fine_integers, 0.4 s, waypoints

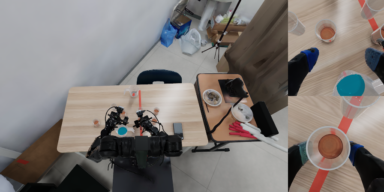R 309 4 43, 52 25 -82, 43 -90 0, 49. L 309 139 136, 59 -27 -76, -42 -91 0, 70. Camera -171 5 1276, 50 -3 -87, -3 -100 2
30868,394,4295,-27967,-6361,-8897,4921,30894,13892,13649,27514,-6037,10101,6970

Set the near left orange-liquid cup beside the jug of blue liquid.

30990,10,4297,-28160,-6122,-8854,4660,30891,13910,13670,27495,-6034,10111,7004
